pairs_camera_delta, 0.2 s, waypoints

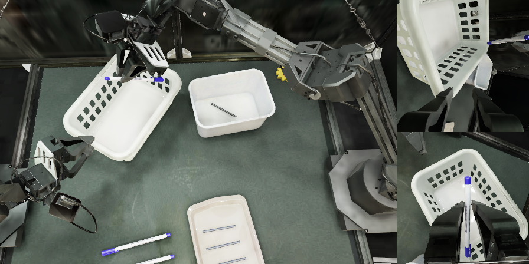R -167 -123 690, -61 60 53, -50 -80 33, 8. L -234 28 670, 63 -35 69, 37 -65 -66, 24. Camera 796, 1 -40 -92

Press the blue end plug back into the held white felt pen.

R: position x=-7 y=+5 z=-4 rotation rx=+0.6 ry=-0.1 rz=-0.4 grip=-8 | L: position x=+0 y=+0 z=+0 grip=+1
